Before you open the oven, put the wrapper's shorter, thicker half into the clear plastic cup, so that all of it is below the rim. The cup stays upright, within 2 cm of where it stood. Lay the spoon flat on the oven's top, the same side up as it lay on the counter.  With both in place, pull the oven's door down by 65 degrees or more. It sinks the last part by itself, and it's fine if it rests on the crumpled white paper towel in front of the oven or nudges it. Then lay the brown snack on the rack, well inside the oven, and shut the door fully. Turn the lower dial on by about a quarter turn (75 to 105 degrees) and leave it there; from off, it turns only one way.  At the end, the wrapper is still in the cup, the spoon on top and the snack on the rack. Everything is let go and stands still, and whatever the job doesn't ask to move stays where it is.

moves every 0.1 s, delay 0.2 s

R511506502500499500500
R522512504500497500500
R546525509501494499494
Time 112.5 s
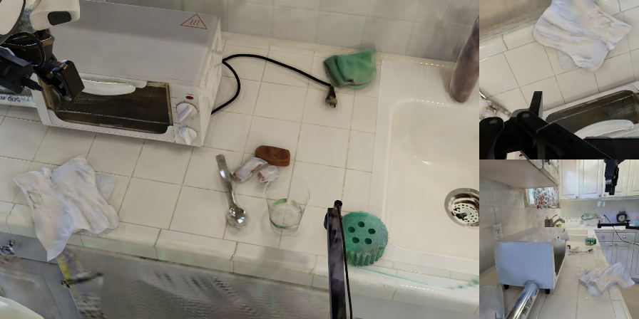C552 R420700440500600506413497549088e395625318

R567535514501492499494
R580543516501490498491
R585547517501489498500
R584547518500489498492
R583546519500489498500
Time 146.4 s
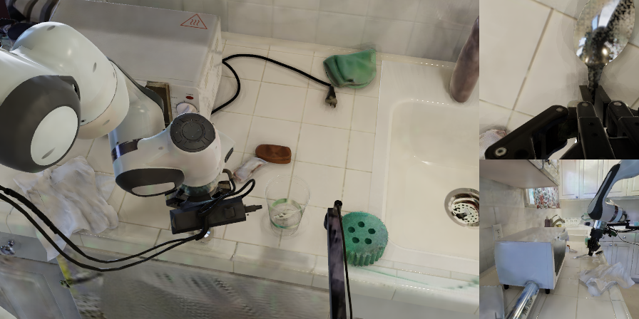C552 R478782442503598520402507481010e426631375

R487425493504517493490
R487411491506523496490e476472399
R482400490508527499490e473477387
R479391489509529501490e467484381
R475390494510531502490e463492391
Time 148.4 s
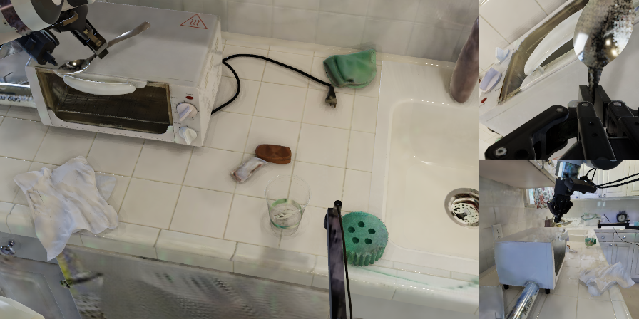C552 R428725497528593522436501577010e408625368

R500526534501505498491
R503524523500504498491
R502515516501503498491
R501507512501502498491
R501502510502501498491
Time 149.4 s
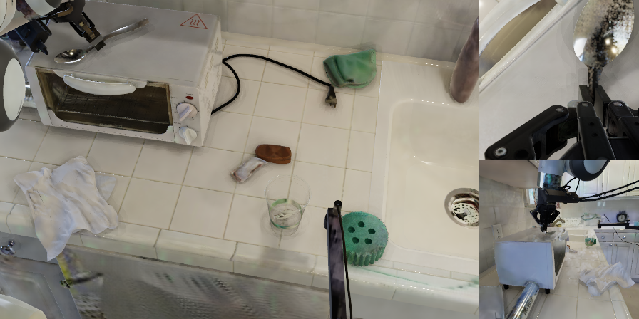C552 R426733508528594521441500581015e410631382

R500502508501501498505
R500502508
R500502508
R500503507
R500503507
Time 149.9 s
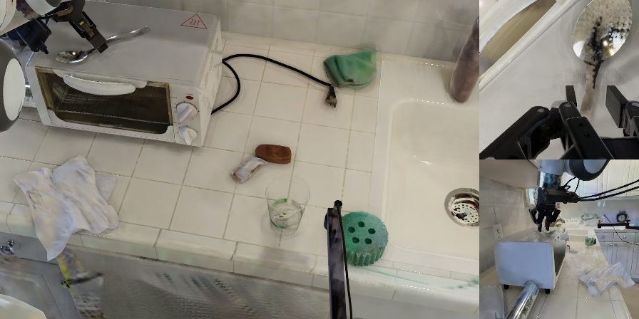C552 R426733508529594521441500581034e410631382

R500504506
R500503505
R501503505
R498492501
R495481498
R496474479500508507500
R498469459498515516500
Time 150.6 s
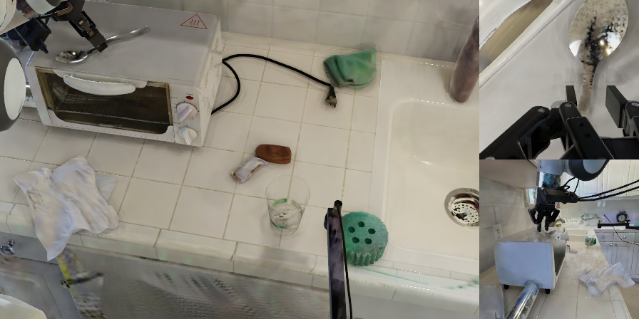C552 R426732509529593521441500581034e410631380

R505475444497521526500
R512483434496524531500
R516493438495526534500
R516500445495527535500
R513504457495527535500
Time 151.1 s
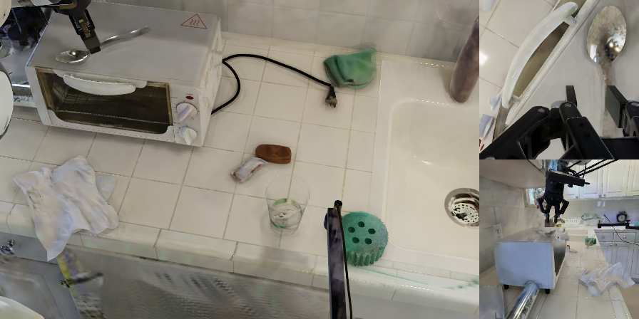C552 R427724494502599513466489593034e411627372

R512505466495527536500
R508510474496526535500
R506513479496526534500
R500519487497518523500
R495523494497510513500
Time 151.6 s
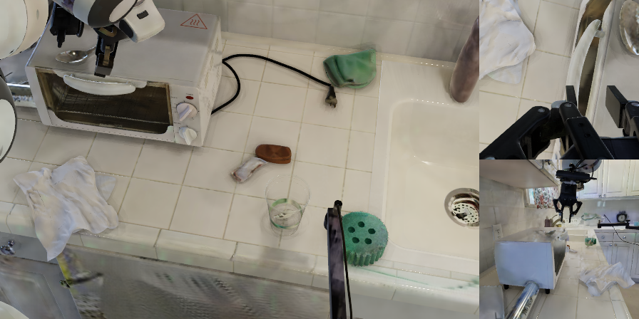C552 R432725482464592513503487599034e414625367

R492518499498504505500
R493512500499502502500
R496506501
R499504501
R500504501
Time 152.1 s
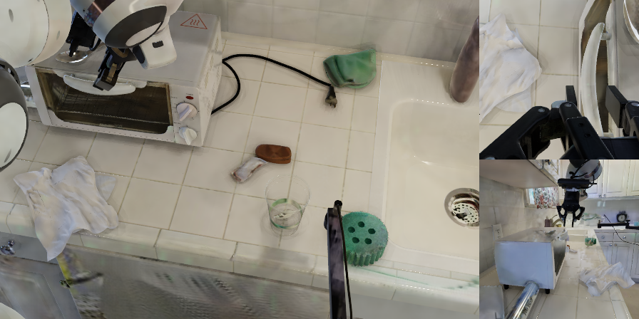C552 R431730480452586515515491598034e416626368

R500504501
R500504500
R500504500
R500504500
R500504501
R501504501
R501503501
R501503501
R501503501
R501503501
R501503501
R501503501
R501502501
R501502501
hold
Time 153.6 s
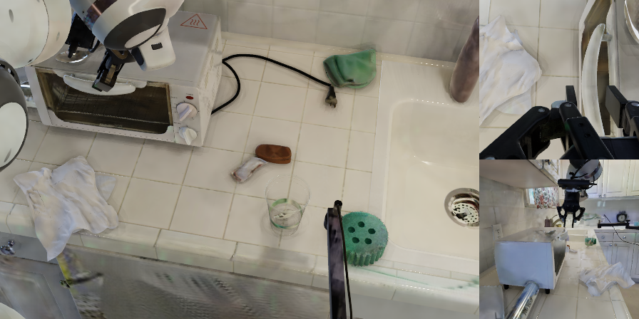C552 R430730480452586516516491598034e416626368

hold
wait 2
R498504501
R496509502
R493514503
R491518505
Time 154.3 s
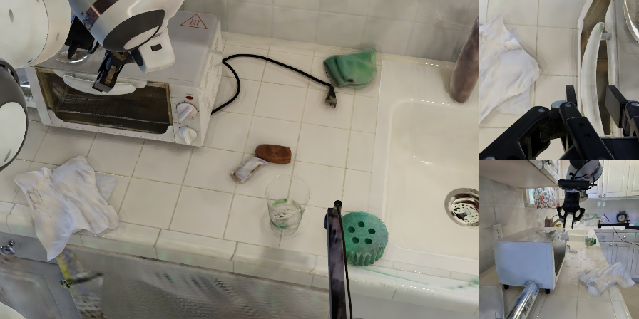C552 R430731480452586516517491598034e416626369

R491520506
R490521506
R491519506
R492517505
R495511504
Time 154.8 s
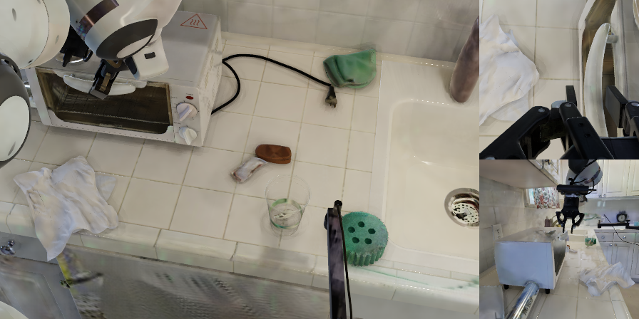C552 R427738481452586516518491598034e416627371

R497506503
R499503503500499500466
R499501502501499500466
R500501502501499500469
R500501502500499500479
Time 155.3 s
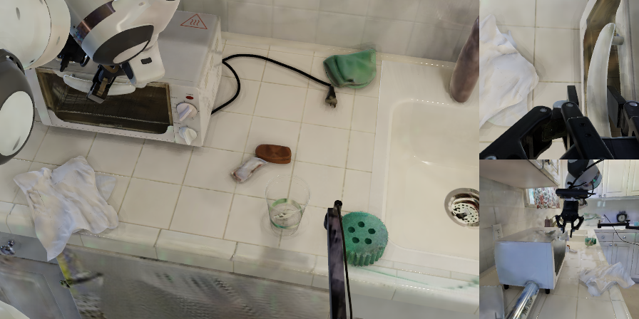C552 R425740482452586516518492598027e416627372

R499501501500499501485
R499501501500499501485
R499501501500499501485
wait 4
R499501491506499500490
R498502481511499499490
R496508466520499497490
R494514454526500494490
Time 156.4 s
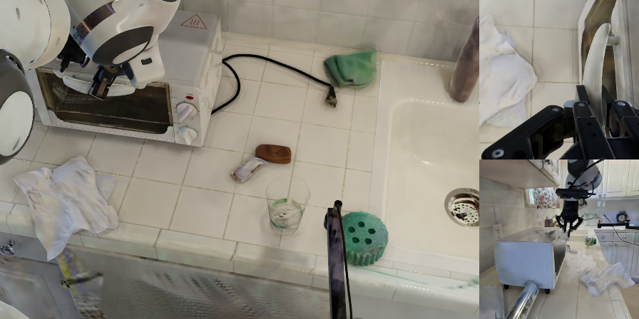C552 R425740482452586518518489598016e416627371

R493521447530500492490
R493528443531501491490
R493535445530501490490
R493540448530500490490
R494544453530500490490
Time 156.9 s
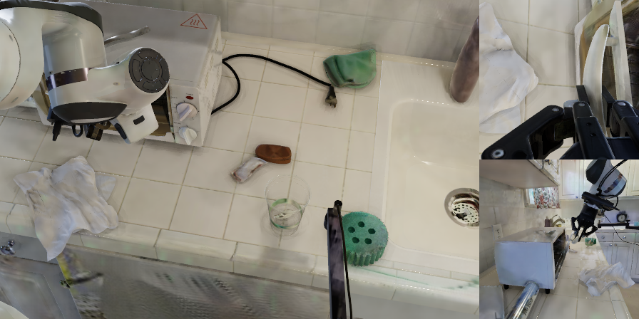C552 R423746469454575547517456588016e410622359

R495547458531500491490
R496549465533499491490
R497550471535499492490e540518551
R498544478532499493490e543522554
R498538482527499494490e544525554
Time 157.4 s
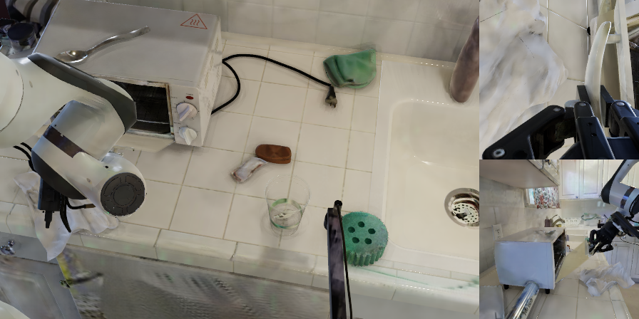C552 R421761455462559571513428568014e411623359

R499526487517499496490
R500515491508499497490
R500506493503499498514
R500501494501499499513
R500500494501499499513
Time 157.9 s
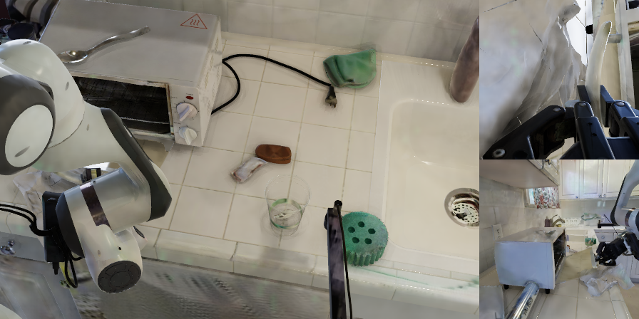C552 R420772452464541584509412547014e423629374

R501499496501499500506
R502497499
R503496500
R503496500
R503496500
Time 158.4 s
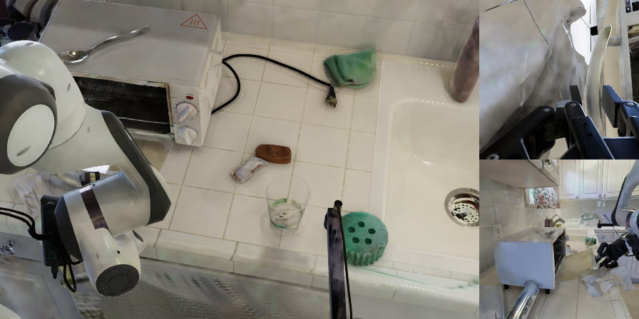C552 R420773450464542584509412547027e423629374

R503496500
R503496501
R502496501
R505491492
R508487484
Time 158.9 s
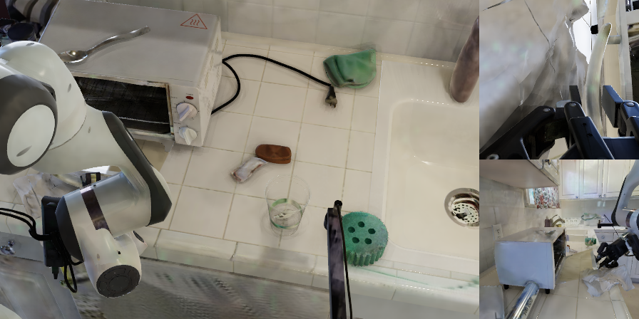C552 R420773450464542584509412548028e423629374

R516474480499500500500
R522461480496501501500
R535441491488503501500
R546427500481504501500
R563430510477505500500
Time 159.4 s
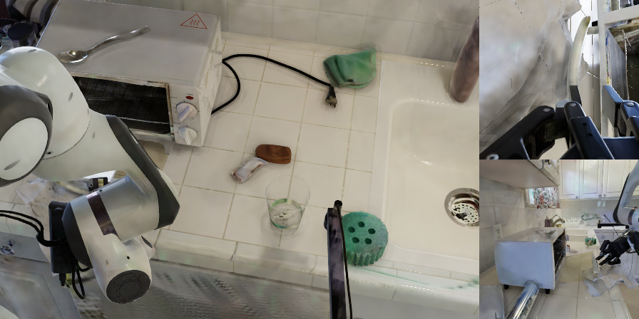C552 R427769444463546581509415552028e421626366

R577438516477507499500
R587460518477507499500
R593481518477507500500
R596496519476507501500
R598505521475507502500
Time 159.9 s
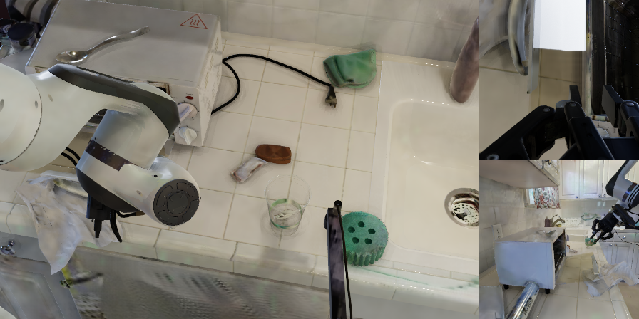C552 R453748448467567567511433573028e413622350

R598511527475506502500
R596514532475506503500
R592518539474505504510
R591521545473505504510
R587526553471505504522
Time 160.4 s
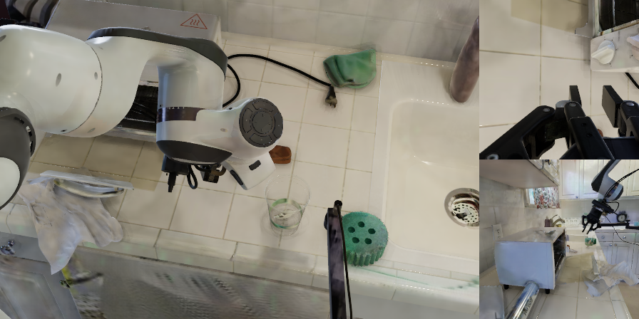C552 R484748452472583548517454587029e424626362

R582530557471505504514
R560526548478504503512
R556529549479504501513
R551526546480503501511
R541520538483503501509
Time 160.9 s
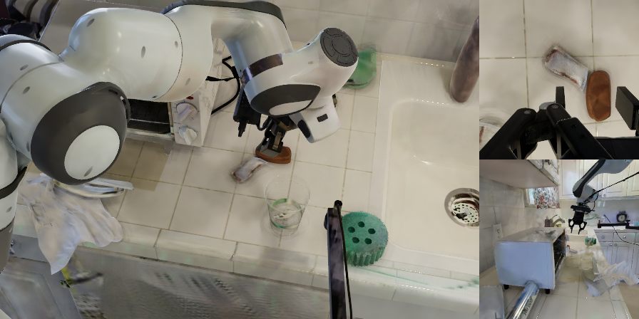C552 R511756465470593523523483596053e443644384

R528522530488502500500
R514524521492501499500
R506517513495500499500
R501508509496500500500
R500499507
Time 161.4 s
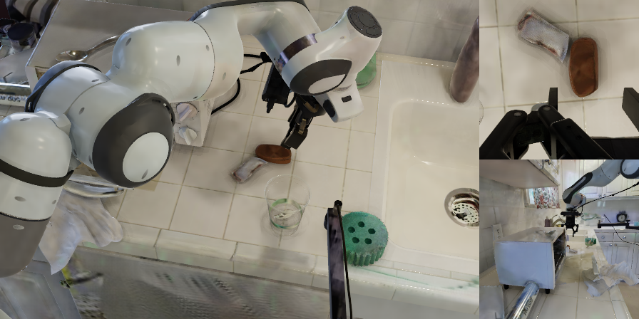C552 R523766474470595510526498597063e453663396

R499495506
R498495505
R497496505
R497498504
R497498504
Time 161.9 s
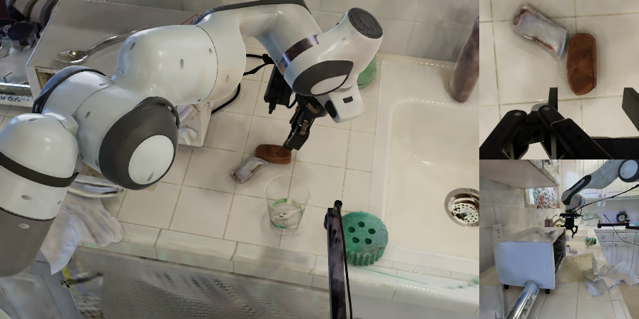C552 R524766475470595510526498597063e454666397

R497498504
R497498504
R497497504
R496497504
R497498504
R497499504
R498499503
R498499503
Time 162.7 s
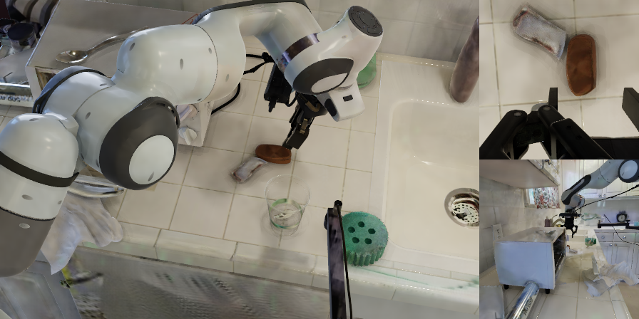C552 R523766475470595509526499597063e454667397

R498499503
R498499503
R498499503
R498499503
R499499502
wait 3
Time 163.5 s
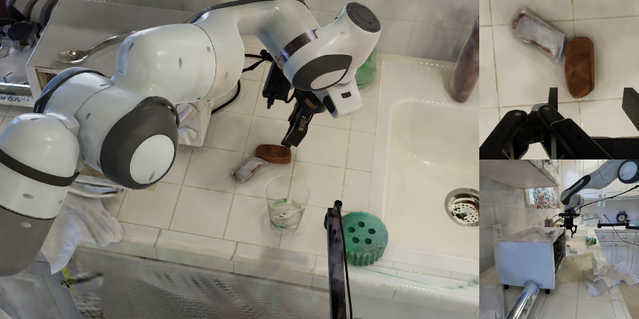C552 R523766476470595508526500597063e454668398

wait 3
R498509500
R497519501
R496532501
R495542502
R496541504
R495537506503501498500
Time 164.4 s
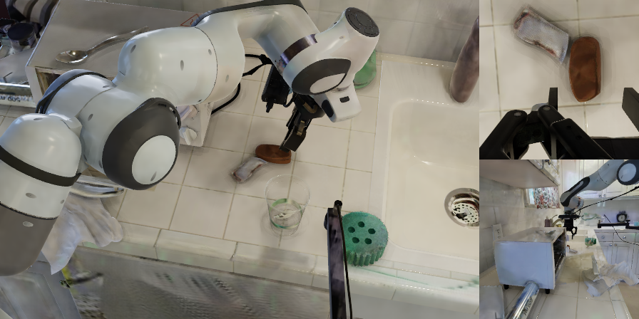C552 R522772475469595506526503597063e454670399

R495528507504501499500
R494521507504501499500
R496512506504501499500
R498506505505501499500
R499502505505501499460
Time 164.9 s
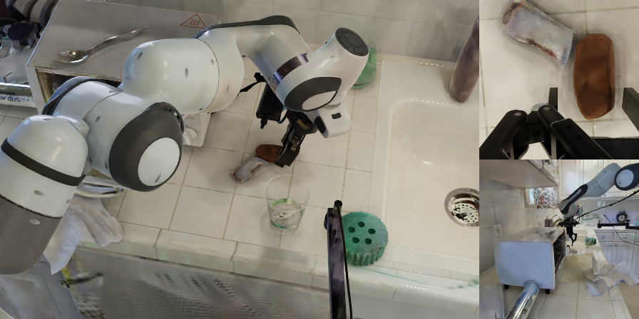C552 R520783476469595504526504596063e454674401

R499501504505501500460
R499501503504501500460
R499501503504501500460
R499501503504501500461
R499501503504500500463
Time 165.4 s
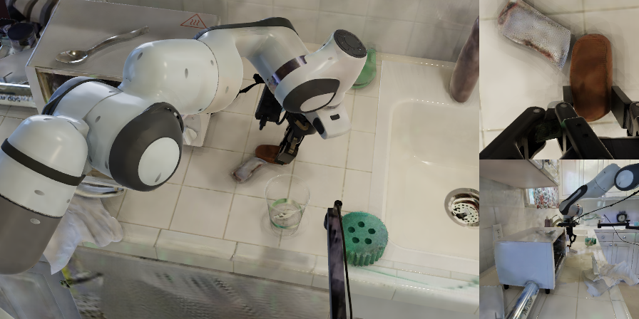C552 R520783476470595505526504596039e454675401

R499501503504500500463
R499501502504500499463
R499501502504500499490
R499501502504500499490
R499501501503500499490
R499501501503500499490
R498501500
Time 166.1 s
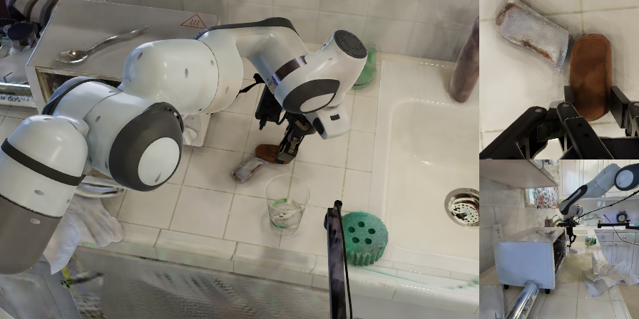C552 R520783477470595506527503596038e454675401

R498501500
R498501500
R498501500
R498501500
R498501500
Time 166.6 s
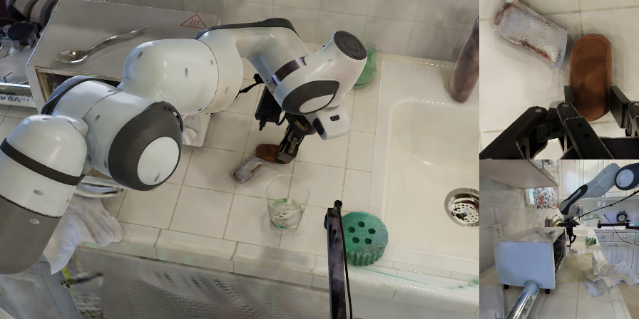C552 R520783477470595507527502596038e454674401

R498501500
R498501500
R498501500
R498501500
R498501500
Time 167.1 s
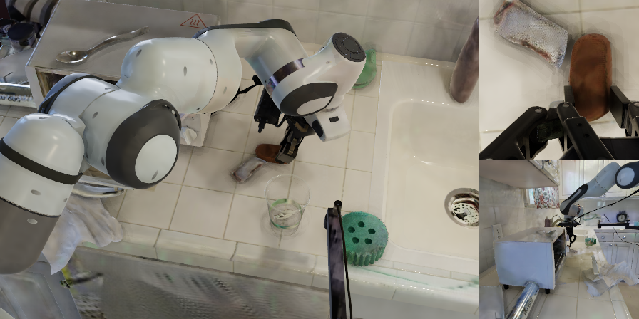C552 R520783477471595508527500596038e453673401

R498501500
R498501500
R498501500
R498501500
R495490497502507502490
R492480494504515504490
R486462486507527506490
R482445478509537507490
R472439468510543508490
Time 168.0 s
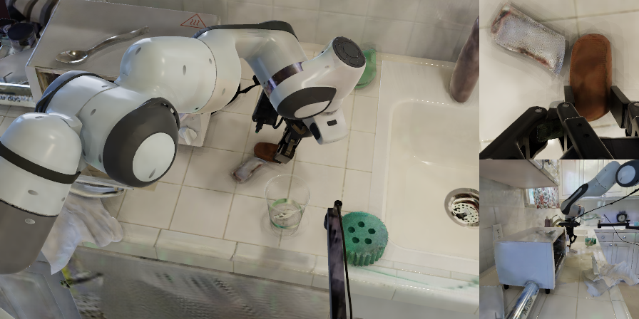C552 R518782477469594515537497593038e451667398

R461440461511546509490
R448450454511547510490
R439460449511547511490
R433468445510547511490
R433470445511546511490
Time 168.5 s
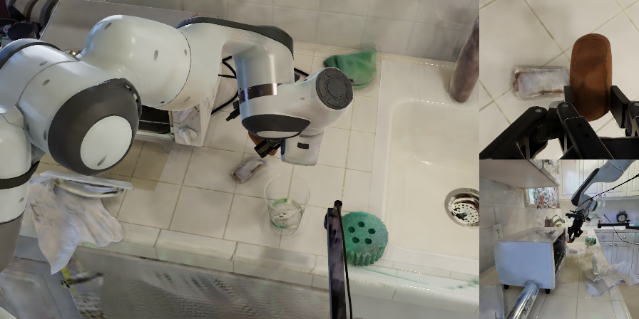C552 R509766468478586546581490558038e440644385

R432469454511542510490
R432466462512538509490
R427467475513529507490
R422468485514522505490
R419473500514510503490
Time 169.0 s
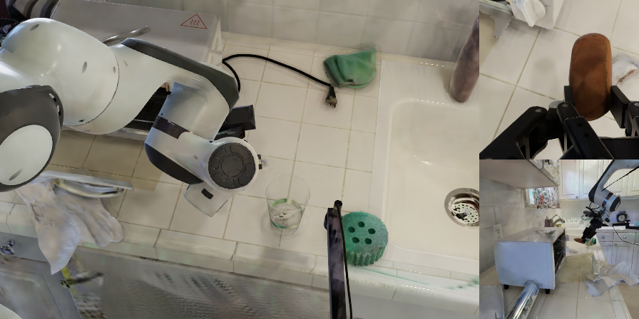C552 R487763452496578562599497510038e425628369

R419476512514502501490
R426479531514496499490
R432482547513495498490
R444485567512494498490
R454489582511495499490
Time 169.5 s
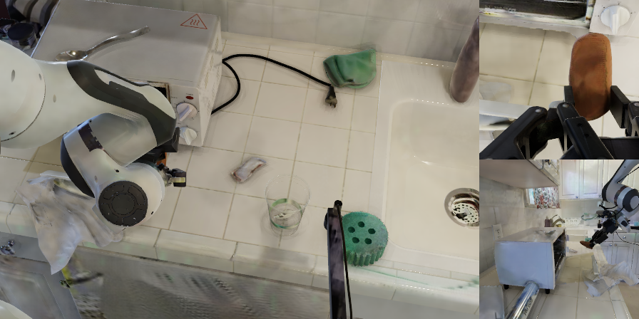C552 R451761450500570572600501498038e413623358

R471492591510496499490
R484496595508498499490
R496500595506499499490
R503502594504500500490
R507503591503500500490
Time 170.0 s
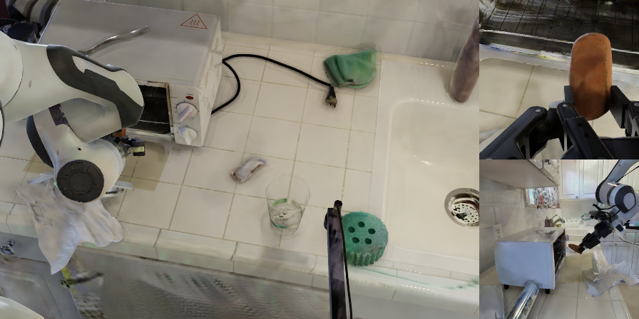C552 R435760469497564577600500504038e411625366

R508503589503501500490
R507503579503501500490
R507503569503502500490
R507502559503502501490
R507500552503502501490
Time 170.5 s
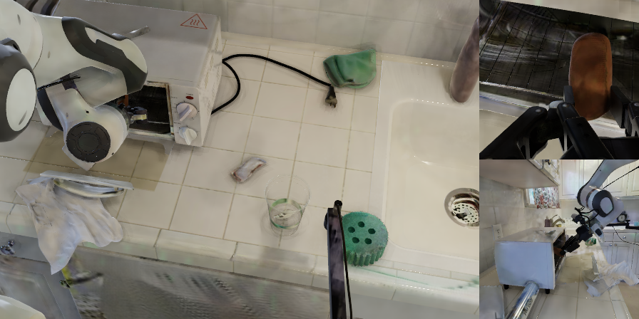C552 R434764492496564577600499505038e414632382

R508496543504502501490
R508493538504502501490
R507492536505501501490
R507491534505501501490
R507492531505501501517
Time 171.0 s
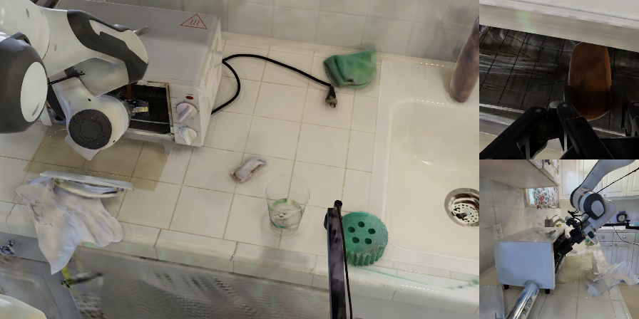C552 R434766497497565576600499505038e415636388

R506491528504501501517
R506491527504501501517
R506491526504501501511
R506489526504501501500
R506488526505501501500
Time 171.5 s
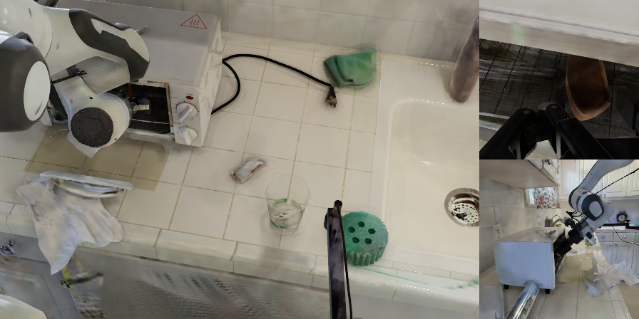C552 R434767499497565576600499505055e415637389

R506488526505501501500
R506488526505501501500
R506488526505501501500
R506488526505501501500
R506488526505501501500
R505489523504501501500
R505489506503501501500
R504490487
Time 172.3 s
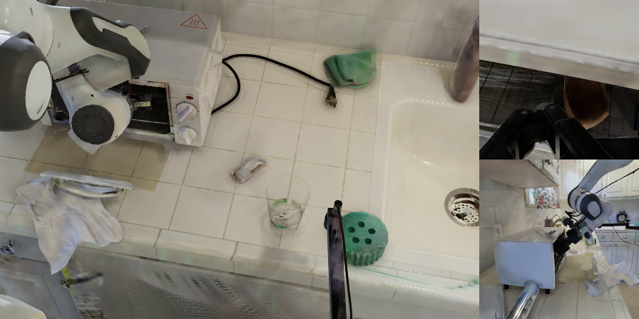C552 R435765502497563577600499504055e415637390

R504487464
R505482447
R507475431503500501491
R509471421504499501491
R512472411505498501480
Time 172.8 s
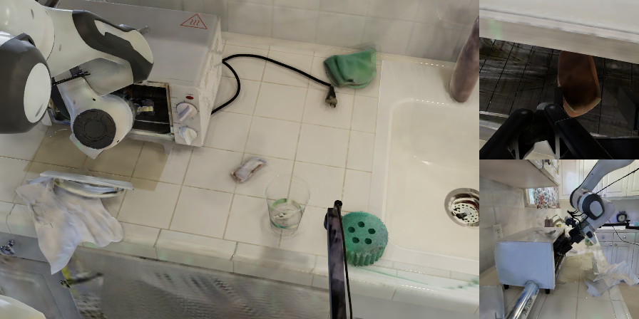C552 R438765494499565576600500502053e415634384

R515474405505498500487
R515479401505498501475
R514483400505498502486
R512490402505498502473
R510495404505498502483
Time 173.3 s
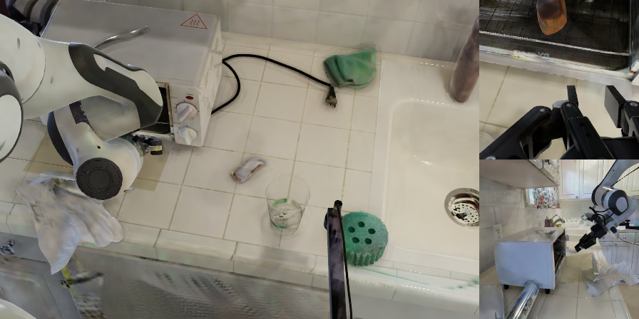C552 R445762466500565576600498502027e414626368

R505513422505499502481
R501528440505498502488
R497542470505498502500
R496553492504497501500
R498546517502498501500
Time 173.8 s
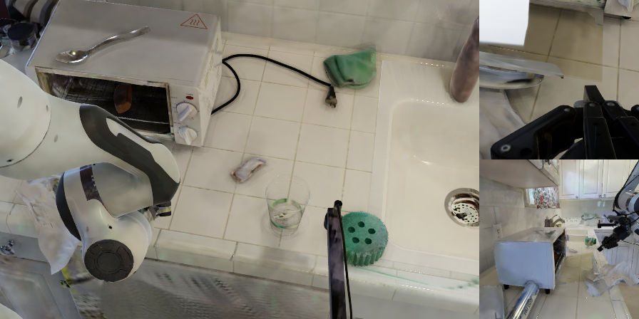C552 R451769435499563578600499502000e415623357

R501537534
R504523540
R501512541
R499505529
R499502516
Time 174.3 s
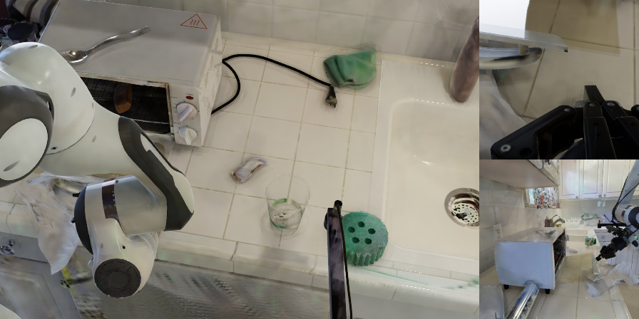C552 R451781442498562578600500503000e424628371

R500500506
R500499502
R499498501
R499498501
R499498501
